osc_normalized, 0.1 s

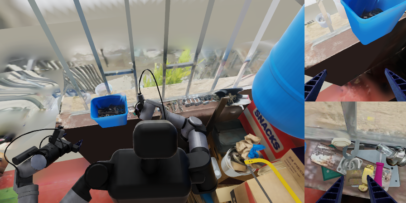R 490 35 42, 56 17 -81, 30 -95 0, 41. L 242 421 192, 75 -29 -59, -38 -92 -4, 103. Camera -182 -5 1155, 56 -2 -83, -4 -100 0

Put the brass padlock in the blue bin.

[-0.001, 0.002, 0.002, 0.004, -0.001, 0.000, 0.72, 0.000, 0.000, 0.000, 0.000, 0.000, 0.000, -1.00]
